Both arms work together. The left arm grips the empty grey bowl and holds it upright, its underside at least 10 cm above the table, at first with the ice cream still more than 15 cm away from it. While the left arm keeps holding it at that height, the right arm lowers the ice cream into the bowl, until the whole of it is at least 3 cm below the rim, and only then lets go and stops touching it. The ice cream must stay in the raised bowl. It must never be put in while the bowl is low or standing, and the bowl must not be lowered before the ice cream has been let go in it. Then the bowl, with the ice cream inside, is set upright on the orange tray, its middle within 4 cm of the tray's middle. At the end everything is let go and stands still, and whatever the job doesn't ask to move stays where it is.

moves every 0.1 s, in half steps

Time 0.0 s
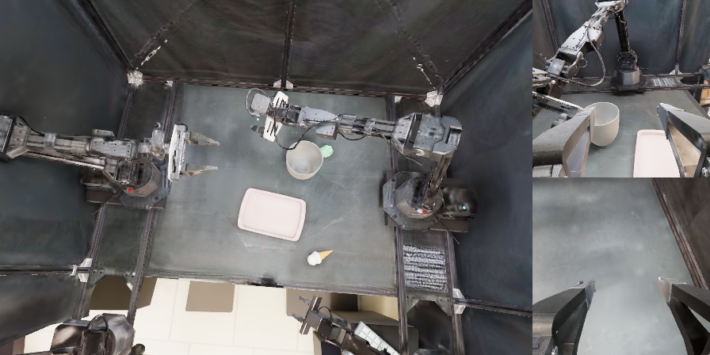C573 R490727373433565537532480593062 L469691326600498495495499400062

R514498475498496498500
R527496452496492496500
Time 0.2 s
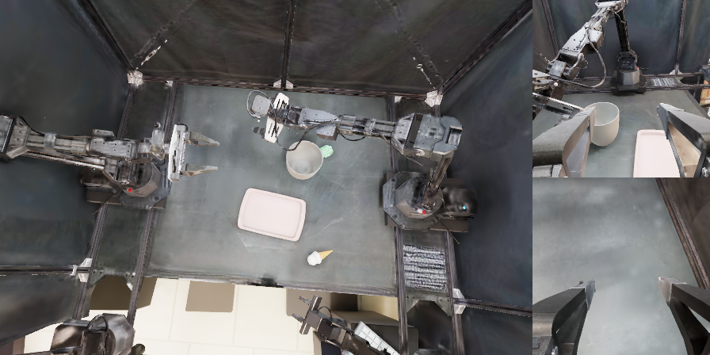C573 R491729371435567535530481593062 L469691326600498495495499400062

R546472415492484495500 L517510509500496506500
R558448386490480495500 L535520520499492514500
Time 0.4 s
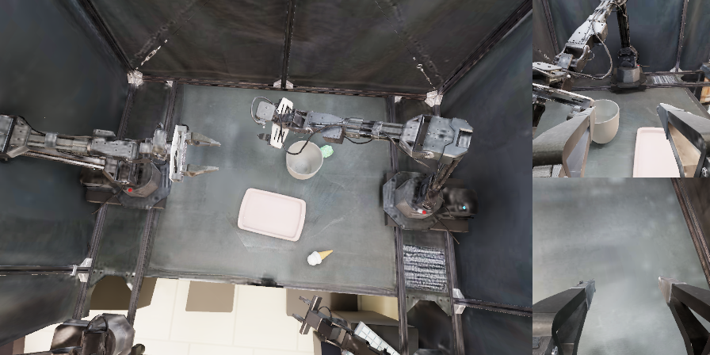C573 R496728364435570530525482595062 L470693326600501495495498400062

R567440369488478495500 L565528535500488524495
R573442364487478493500 L588532552500482530495
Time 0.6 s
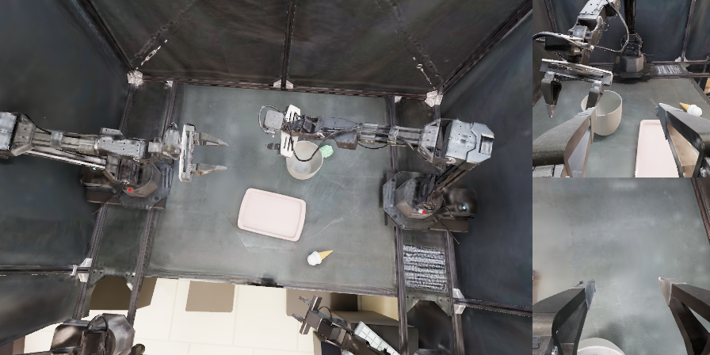C573 R502723352435572523518485597062 L476697329599510499499498400059

R577450364489478491494 L603536565499480536494
R579456366489476489494 L609536566497480538500
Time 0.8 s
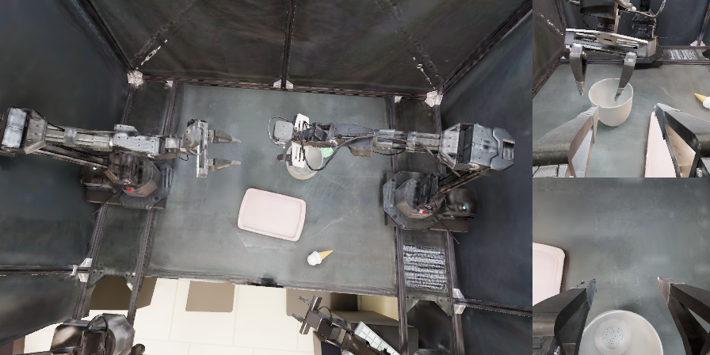C573 R509719340436575516510488599058 L485702334597523504505497400056

R581468364491476487495 L609538568495482538494
R583476364491476487500 L611538566495484536495
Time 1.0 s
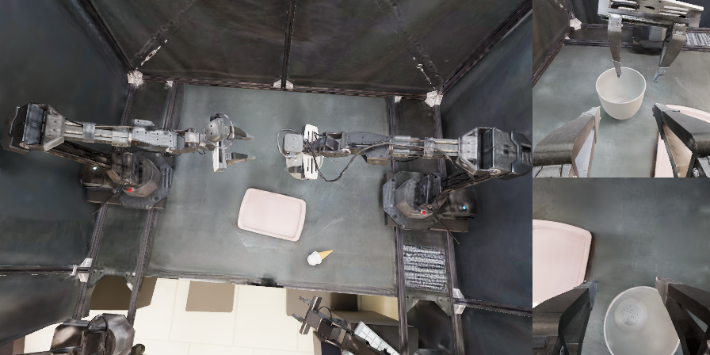C573 R516717329438578509502490599055 L494707339593536508510497401052

R583488364493478486500 L609542564495486536494
R583496364493478486500 L607544565495486536500
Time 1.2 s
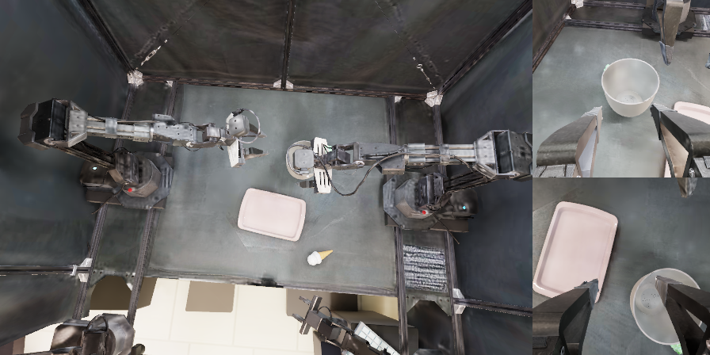C573 R524715316441581503495493600055 L503713344587549511514496401048

R581508366495476484500 L600550557495488536495
R581518368497476484500 L594552551498492534500
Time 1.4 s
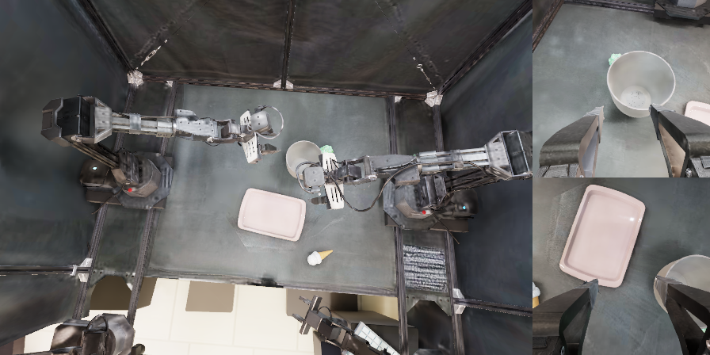C573 R531716304445583497488495599055 L512720348579560512518496402045

R579534368497478482495 L573542539498494526500
R577544370499476482495 L554532528497496518500
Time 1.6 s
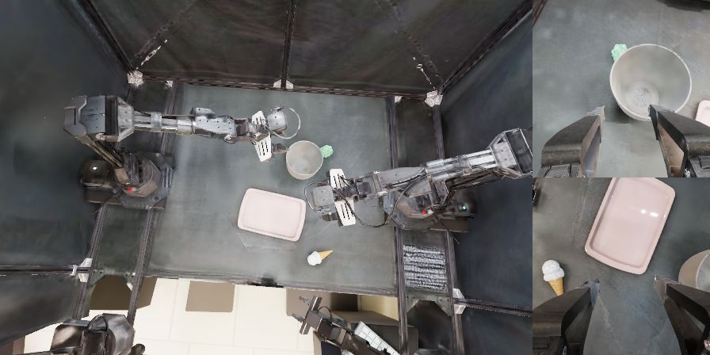C573 R538719292450586493481497598052 L517727351573568512520497402044

R571560375501476482495 L531506520501498508500
R568572381501476484500 L517484513
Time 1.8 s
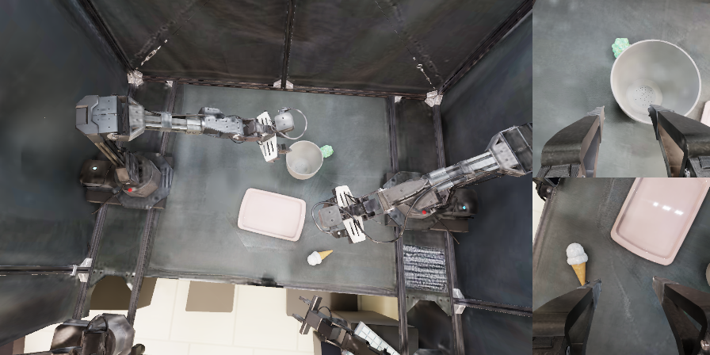C573 R544724281455588489474499596049 L519730351570571512520497402044

R556588390503478484500 L509470511502498494500
R547602398503478484500 L507468512501498492500
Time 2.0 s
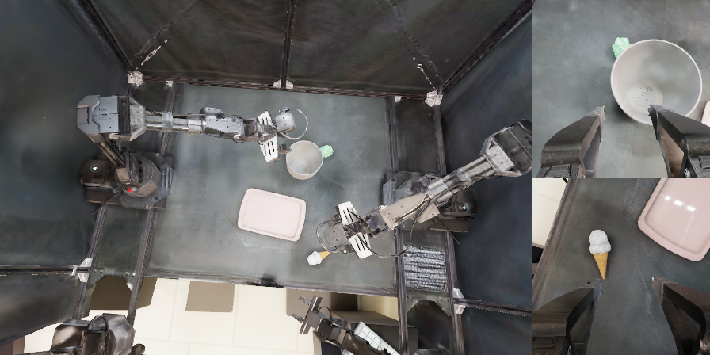C573 R549731271460590486467500594048 L519730351569571512520497402044

R527598428505482486500 L507468512501498492500
R511588451503486488500 L507470510503498492500
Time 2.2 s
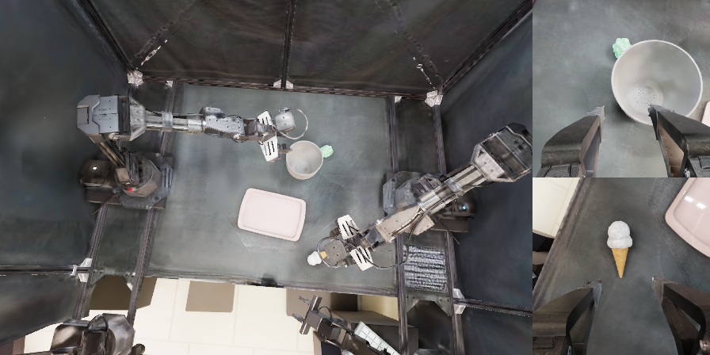C573 R551739265464592485462501592048 L519730352570571513521497402044

R500556478504492494500 L507472510502498494500
R501528492 L504474506502500494500
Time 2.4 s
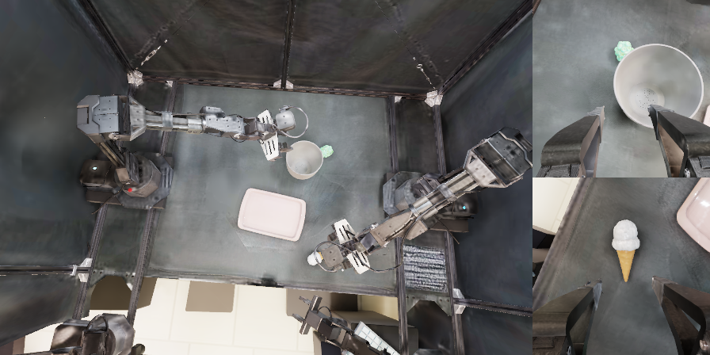C573 R551743263466593484460501592048 L520728352570570513521497402044

R502512496 L500480502
R504508500 L502486500
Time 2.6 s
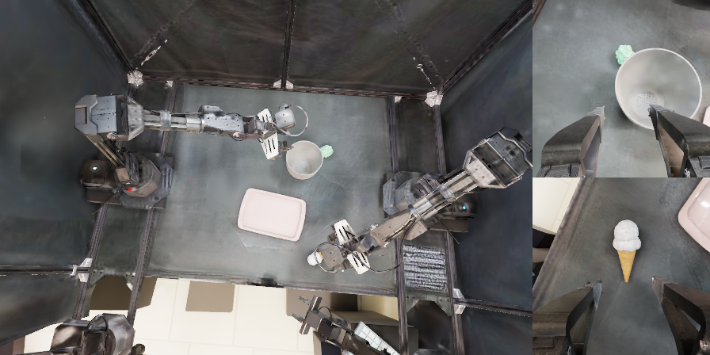C573 R551743263466593484460501592048 L520727353571569513521497402044

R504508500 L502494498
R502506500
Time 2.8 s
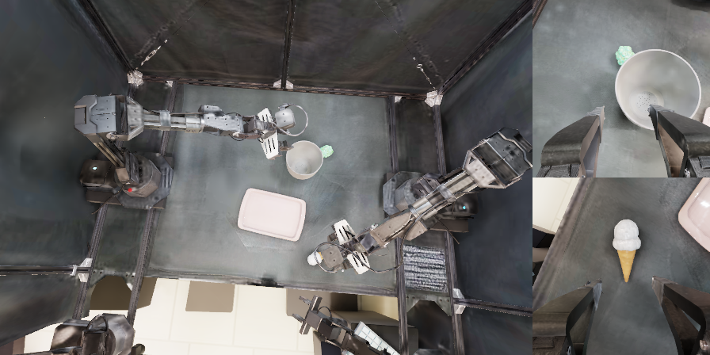C573 R551744263466593485460501592048 L520727353571569513521497402044

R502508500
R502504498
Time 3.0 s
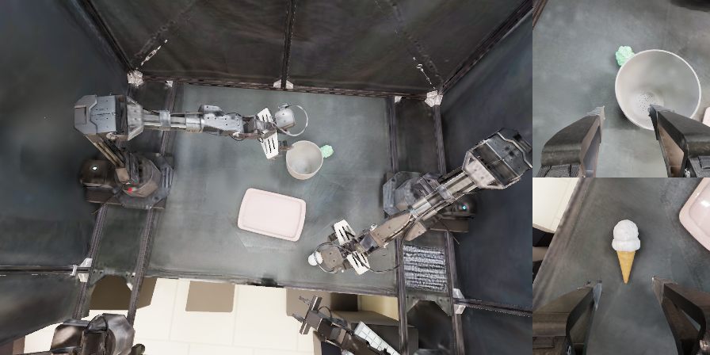C573 R551744263466593485460500591048 L520726353571569513521497402044

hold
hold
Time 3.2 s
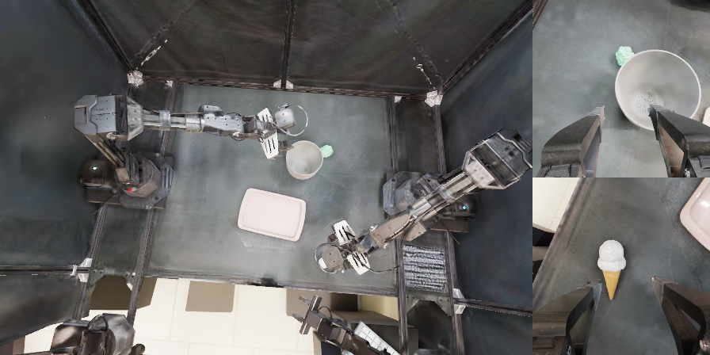C573 R552744263466593485459500591048 L520726353571569513521497402044

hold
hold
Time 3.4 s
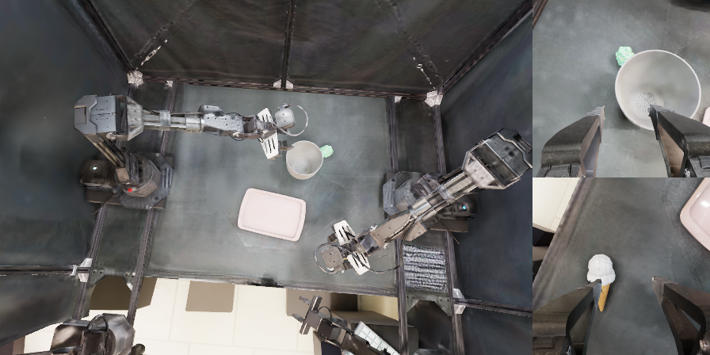C573 R552744263466593485459500591048 L520726353571569513521497402044

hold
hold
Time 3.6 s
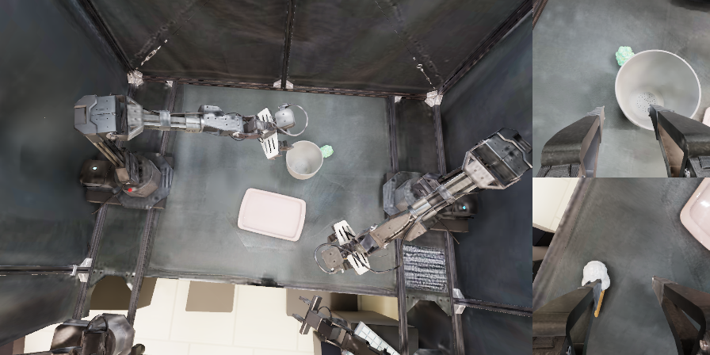C573 R552744263466593485459500591048 L520726353571569513521497402044

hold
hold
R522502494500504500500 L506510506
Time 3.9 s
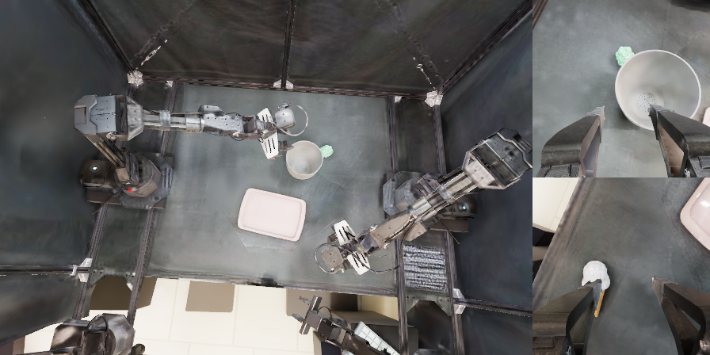C573 R552745263466593485460500592048 L520726353572569513521497402044

R541502489502506500500 L513518509
R569512479502504502500 L523536516500498500500
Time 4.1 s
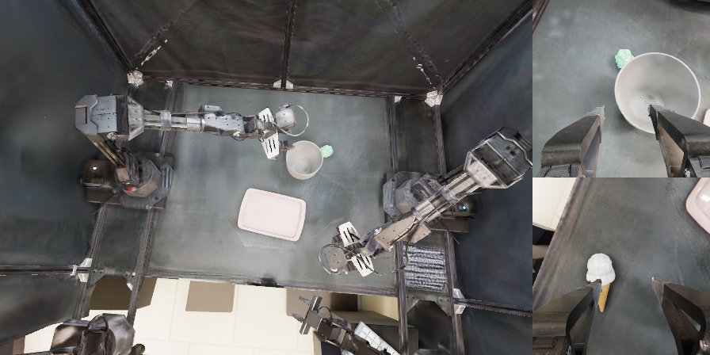C573 R557746262467593487463500593048 L522727353572568513520498402044

R584522474500504502500 L532556524498494502500
R564544475 L532562522498494502492
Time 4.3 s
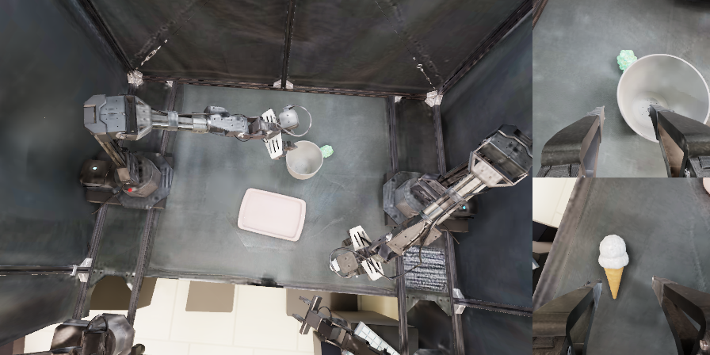C573 R564748259466593487464500593048 L524731355572568514521498402043

R535560479498498500500 L529558520498496502492
R505566488498498500491 L525550514498498502490
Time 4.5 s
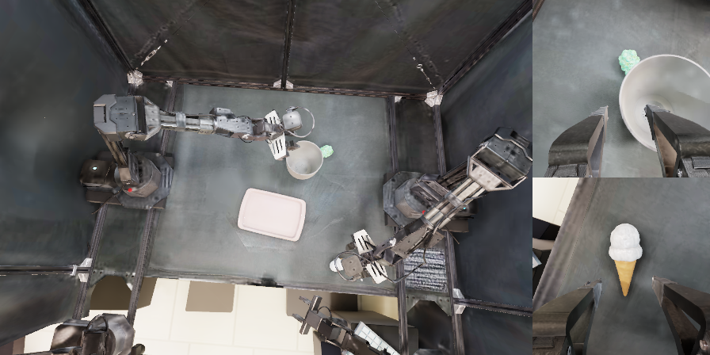C573 R567754257466593486464501593046 L527735356572568514522497402036

R487564493500500500491 L521546511498498502494
R484550495500500500489 L517538509498498502494
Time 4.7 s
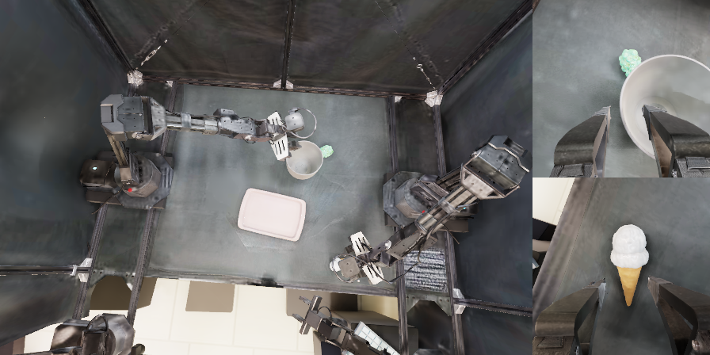C573 R566759256466593486463501593039 L528738356572568514522497402031

R486540499500500500493 L513534509
R488520501 L509524507
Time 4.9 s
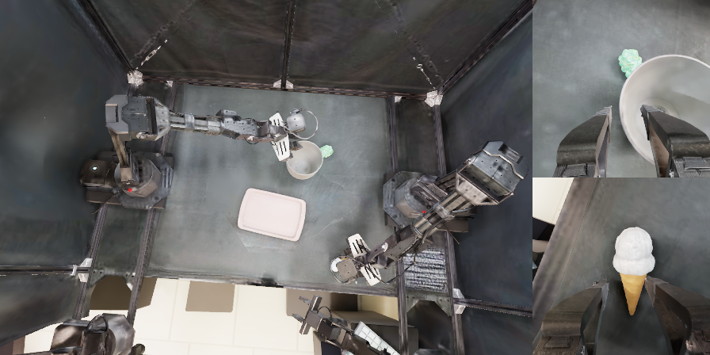C573 R565762255466593485462501593034 L530739356572568514522497402029

R490508505 L503518508
R494502506 L500514506
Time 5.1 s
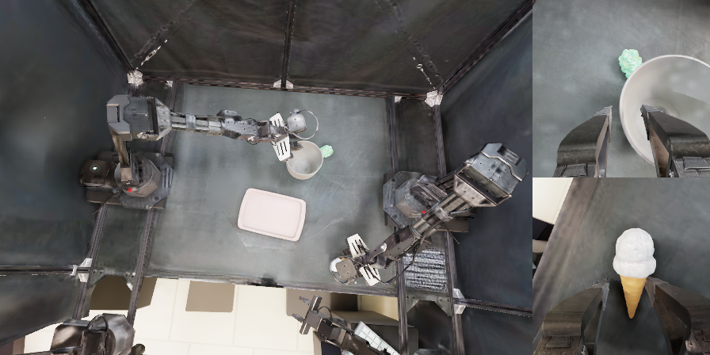C573 R565763255466593485462501592034 L530740356572568514522497402029

R494502506 L500512506
R494500506 L498514506
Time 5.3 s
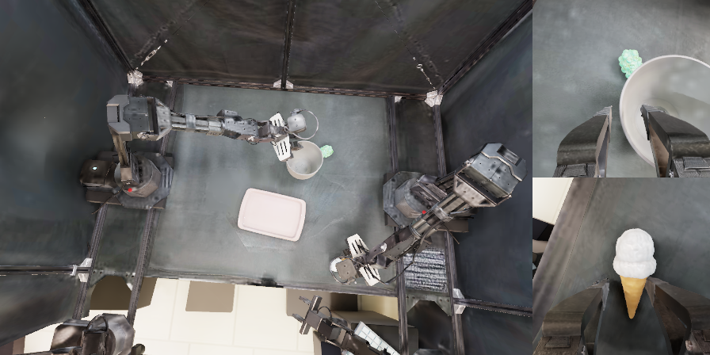C573 R565763255466593485462501593034 L530740356572568514522497402029

R494500506 L498514506
R494502506500502500466 L498512504500498502471
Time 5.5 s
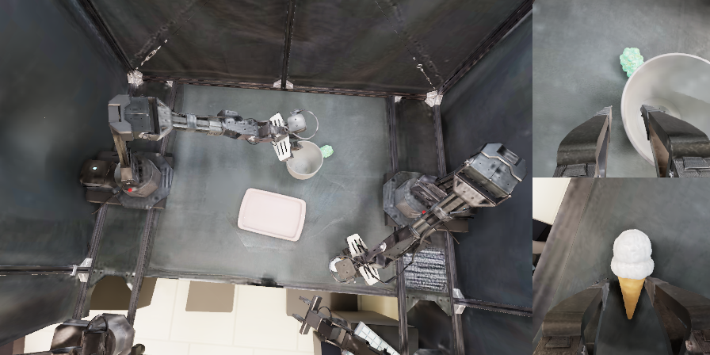C573 R564763256466593486463501593027 L530741357572568514522497403022

R496502504500502500466 L500508504500498500471
R498502502500500500480 L500504502500500500485
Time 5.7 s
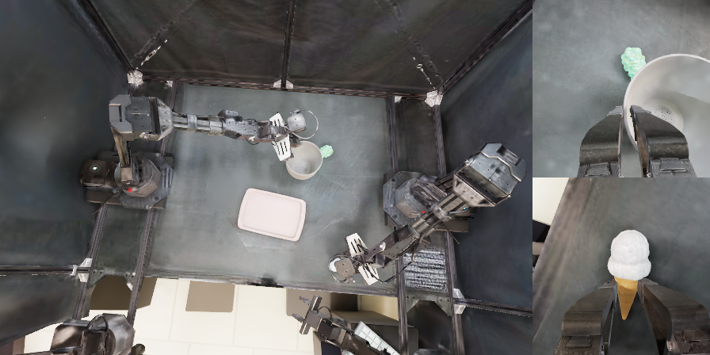C573 R564763256466593486463501593015 L530741357572568515523497403006

R500502500500500500486 L500502500500500500494
R500502500500500500486 L500502500500500500494
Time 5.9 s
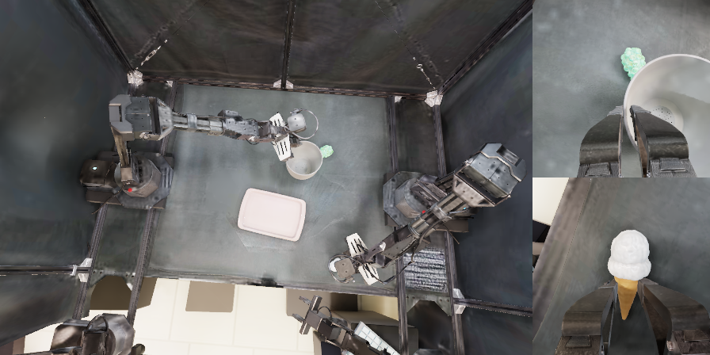C573 R564763256466593486463501593015 L530741357572568515523497403006

R500502500500500500486 L500502500500500500494
hold
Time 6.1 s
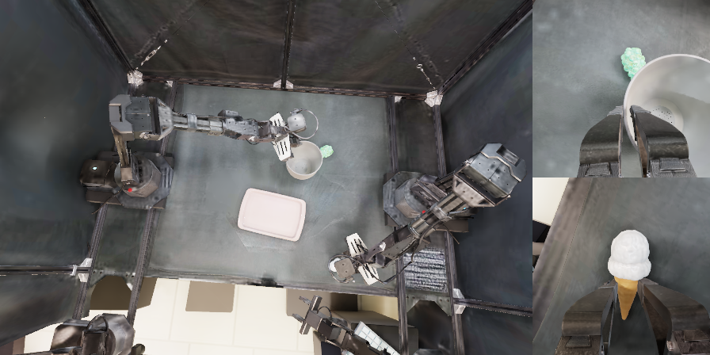C573 R564763256466593486463501593015 L530741357572568515523497403006

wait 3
L500474500
L498448500
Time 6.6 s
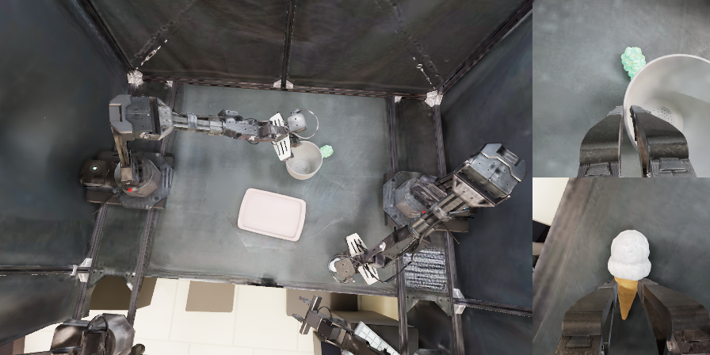C573 R564763256466593486463501593015 L530741357571569514523497403006

R500478502502498500490 L500402500
R498456502504496502490 L502358500498498496494
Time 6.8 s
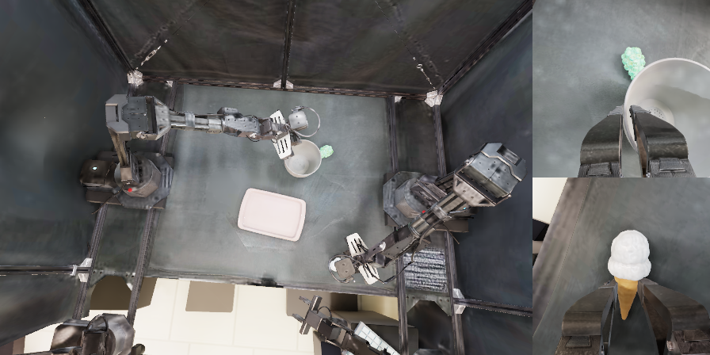C573 R565762257467593487462500593015 L529735357569571514523497403006

R494434502510486505490 L504336498497498492495
R488420497515478509490 L502334496499498492495
